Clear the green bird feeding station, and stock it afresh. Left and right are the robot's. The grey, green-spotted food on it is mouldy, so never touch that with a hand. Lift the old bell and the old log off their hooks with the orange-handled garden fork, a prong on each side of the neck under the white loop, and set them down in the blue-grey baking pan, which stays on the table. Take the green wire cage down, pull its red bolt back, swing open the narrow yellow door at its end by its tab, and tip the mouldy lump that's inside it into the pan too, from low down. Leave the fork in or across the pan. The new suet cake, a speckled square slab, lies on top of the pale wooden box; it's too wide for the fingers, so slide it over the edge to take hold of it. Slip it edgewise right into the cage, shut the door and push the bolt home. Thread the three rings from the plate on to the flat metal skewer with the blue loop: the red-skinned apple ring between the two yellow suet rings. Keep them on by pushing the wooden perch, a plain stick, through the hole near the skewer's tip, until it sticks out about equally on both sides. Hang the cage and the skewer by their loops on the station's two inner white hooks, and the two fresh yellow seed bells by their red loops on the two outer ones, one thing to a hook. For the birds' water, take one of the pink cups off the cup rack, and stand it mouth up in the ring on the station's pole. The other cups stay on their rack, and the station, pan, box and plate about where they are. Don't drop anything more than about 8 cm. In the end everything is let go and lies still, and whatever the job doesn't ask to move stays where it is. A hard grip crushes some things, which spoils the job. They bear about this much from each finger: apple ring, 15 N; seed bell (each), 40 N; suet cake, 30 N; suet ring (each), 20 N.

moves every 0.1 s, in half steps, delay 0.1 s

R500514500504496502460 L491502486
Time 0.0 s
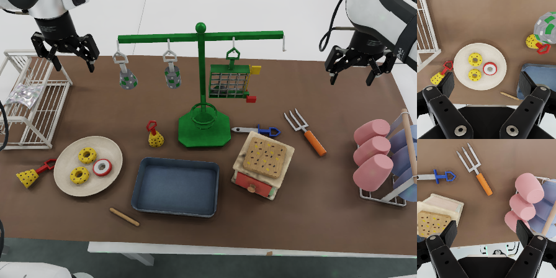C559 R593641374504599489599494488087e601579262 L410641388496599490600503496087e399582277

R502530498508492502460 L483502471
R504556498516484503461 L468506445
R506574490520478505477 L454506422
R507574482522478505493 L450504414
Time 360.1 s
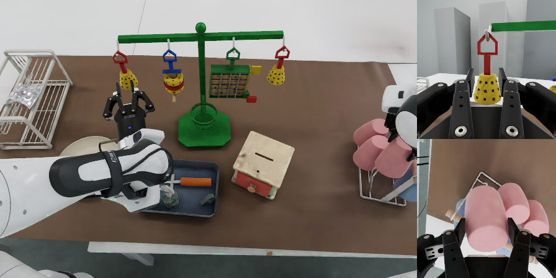C559 R628663337523597495467512594064e617584221 L441647386477479595597500523036e401580254

R473446485499494512490 L502504504
R473454483499494512490 L502504504
R473456483499494512490 L502504504
R473456483498492510490 L502504504
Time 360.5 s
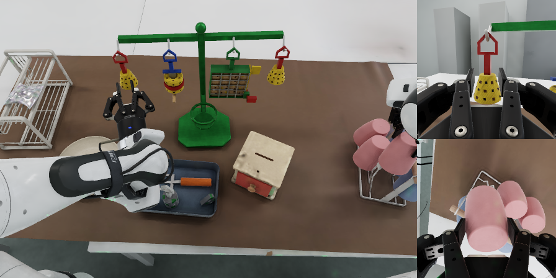C559 R628659337523597495467512594064e616584221 L441647386477479595597500523036e401580254

R471456483498492510490 L502502504
R471454483499492512490 L502500504
R473460483499494512490 L502498504e495500512
R473464483499494512490 L502498504e494500510
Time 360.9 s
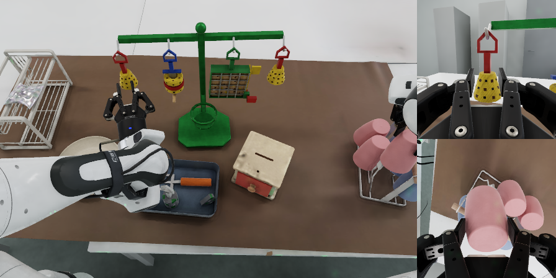C559 R628656337523597495467512594064e616584221 L441648386477480595597500523036e401579254

R473470483499494512490 L504496504
R473474483499492512490 L504496504
R473474483499492512490 L504496502
R473474483498492510490
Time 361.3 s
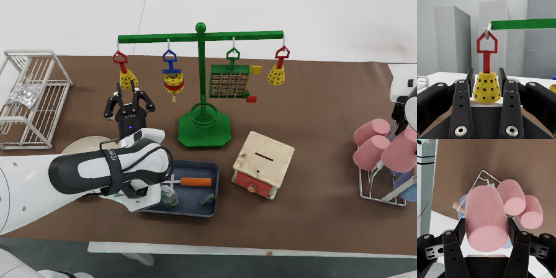C559 R628655337522597495467512594064e616584220 L441648386477480595597500523036e401579255

R477476485500494508490
R483482489500496506490
R490492492
R496500496
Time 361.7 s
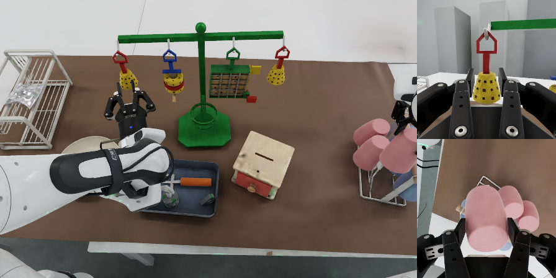C559 R625652335518598495464511593064e617585219 L442648386477480595597500523036e401579255

R500504500
R502506502
R502506502
R502506502
R502506502
R502506502
R502506502
R502506502
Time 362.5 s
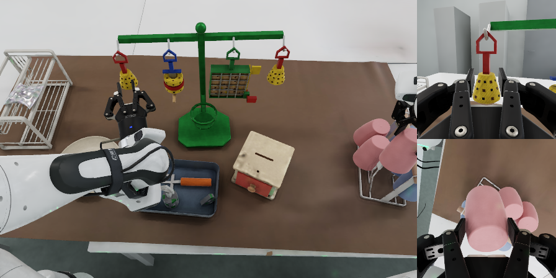C559 R624651335518598495463511592064e617585218 L442648386477480595597500523036e401579255

R502506502
R502504502
hold
hold
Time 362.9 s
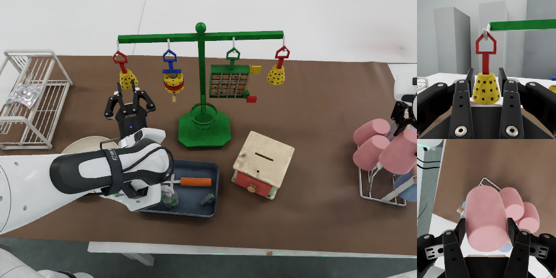C559 R625652335518598494463512592064e617585219 L442648386477480595597500523036e401579255

hold
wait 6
R486496505502502506490 L502500496498502494540
R472494505503502512490 L506498492494502490540
R442490509501504524490 L513494485487504481540
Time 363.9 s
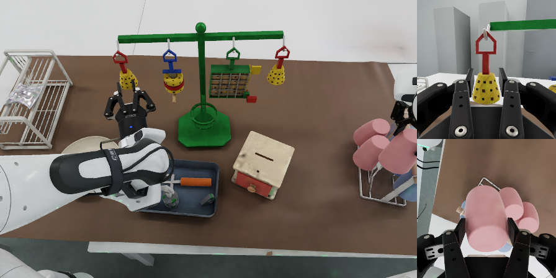C559 R624652335517598495463511592064e617585219 L442648386478480595597500523043e400579255

R420484512501506532490 L519486477483506471537
R431480513501506528490 L513480475485504471525
R427476515501508530490 L511476469482502465512
R419476516501510532490 L510478465478502463500
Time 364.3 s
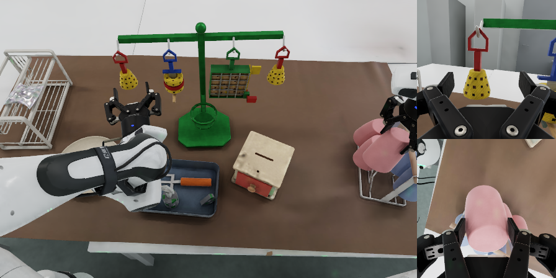C559 R614651336503600496463505593064e618585219 L446647385481488597598494519087e398580251

R419478516501510532490 L511484467478502463500
R413478518502510534490 L514482465476502461500
R409476518500510536490 L516482463476502461500
R415478518500510534490 L517484467476502465500
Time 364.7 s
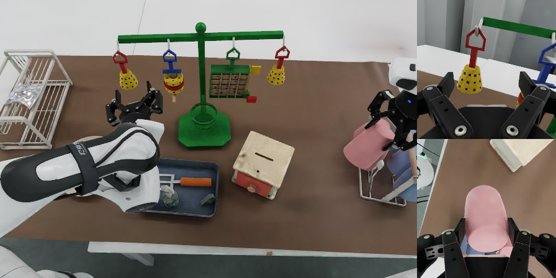C559 R602649338486599497466498594064e620585220 L449645382482500598597480517087e392580244

R413476518500510536490 L518482465476502465500e446514462
R409476518500512536490 L518482465474502465500e444514466
R415478516500510534490 L519484467476504467500
R411480516498510534490 L521482467476504465500
